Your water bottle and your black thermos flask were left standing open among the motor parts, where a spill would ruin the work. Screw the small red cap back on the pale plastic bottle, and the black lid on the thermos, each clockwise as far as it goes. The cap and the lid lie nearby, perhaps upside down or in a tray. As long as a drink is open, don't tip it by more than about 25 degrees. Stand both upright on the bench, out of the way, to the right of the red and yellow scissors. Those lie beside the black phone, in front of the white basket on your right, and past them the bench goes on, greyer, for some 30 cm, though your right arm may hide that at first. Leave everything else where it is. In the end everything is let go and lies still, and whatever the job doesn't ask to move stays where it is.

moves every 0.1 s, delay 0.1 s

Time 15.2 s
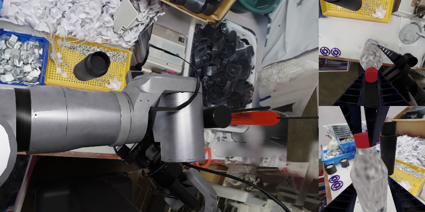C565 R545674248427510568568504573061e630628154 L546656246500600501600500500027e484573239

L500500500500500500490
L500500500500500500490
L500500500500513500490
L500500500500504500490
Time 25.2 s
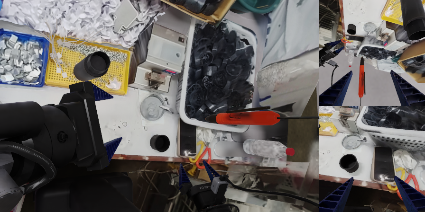C565 R610683215495567574600498508090e623593113 L533625248569571517476500597082e433560196

R451513521488497500500
R466509515492498500495e489534519
R478504511496499501500
R491503504
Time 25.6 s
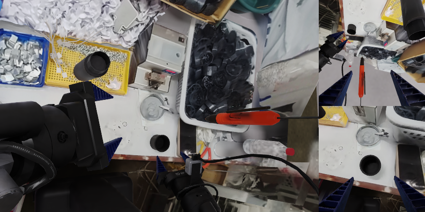C565 R596687220493576565599499512087e621605119 L533625248569571517476500597082e433560196

R497501501
hold
hold
R500507504
R499513509
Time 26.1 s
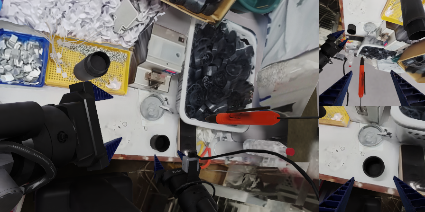C565 R594688221493576564599499512086e620608121 L533625248569571517476500597082e433560196

R499520517500500500490
R499526521500500500490e508524526
R500520517500500500491e510519522
R499513511500499500495
